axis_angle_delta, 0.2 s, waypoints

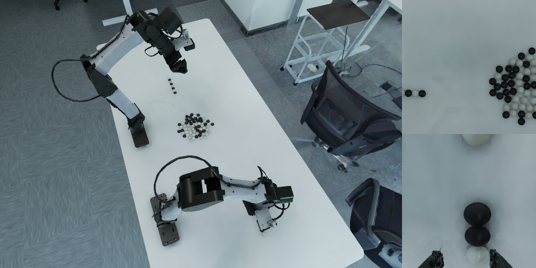R 363 -328 35, 6 -2 -100, -100 3 -6, 30. L 274 282 316, 46 2 -89, 1 -100 -2, 94. Camera 88 -423 994, 18 46 -87, 93 -37 0

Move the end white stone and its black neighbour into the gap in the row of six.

right position: 0.6 -4.0 2.6; rotation: -0.11 -0.46 -0.88 7.3; gripper: 3.1
left position: 0.0 0.0 0.0
